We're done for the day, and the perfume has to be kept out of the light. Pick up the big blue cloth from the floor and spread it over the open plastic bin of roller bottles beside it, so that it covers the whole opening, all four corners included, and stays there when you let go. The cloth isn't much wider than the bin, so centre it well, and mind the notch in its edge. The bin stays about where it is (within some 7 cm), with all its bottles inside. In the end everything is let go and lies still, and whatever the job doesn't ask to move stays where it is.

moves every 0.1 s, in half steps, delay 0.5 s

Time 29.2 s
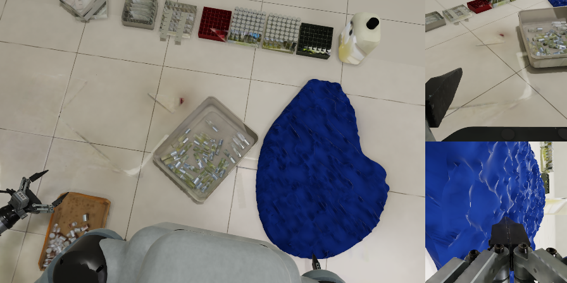C578 R594805210495543590511410543000e582684134 L374759275564540566571502430102e380677175

R519402582513508495500
R522402585513508495500
R522404587513510495500
R520404588513510495500
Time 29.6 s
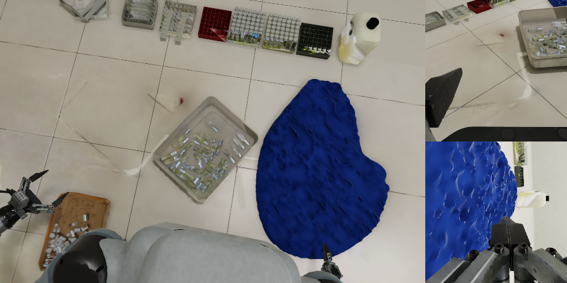C578 R599785223502534594510406533000e583673130 L374759275564540566571502430102e380677175

R520404588513510495500
R520406588513510493500
R521406590513510493500
R521406590511512496500
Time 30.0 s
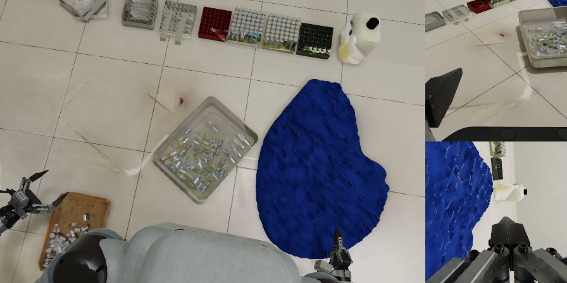C578 R604767238510526596508404525000e584665129 L374759275564540566571502430102e380677175

R521404590511512496500
R517404590507514496500
R517406590505516497500
R511400594504516499500
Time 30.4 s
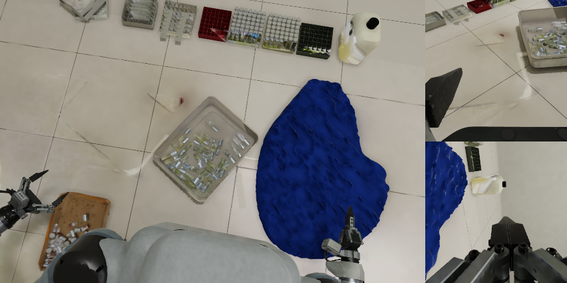C578 R609750255518519597506402518000e583664128 L374759275564540566571502430102e380677175

R511402594502518500500
R510400596502518500500
R508400596502520500500
R508400594502520500500
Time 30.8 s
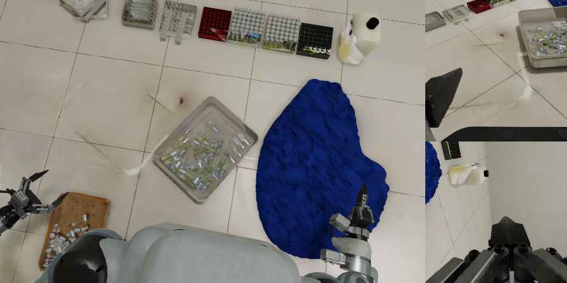C578 R614734271529514595505401514000e583667129 L374759275564540566571502430102e380677175

R506400595502518500500e524642603
R505414581500514500500e467672607
R510424569503516504500e454666622
R505440554505512503500
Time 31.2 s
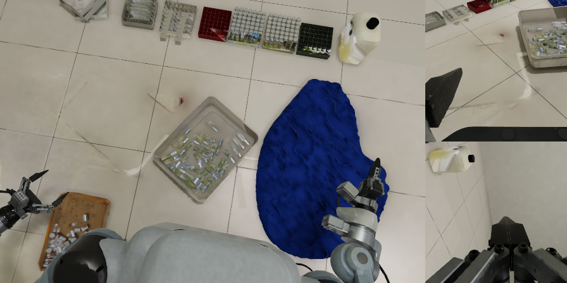C578 R618717288543516589506401515000e588679135 L374759275564540566571502430102e380677175

R500456541504508501500
R500480520e489536545
R500492508e487520517
hold
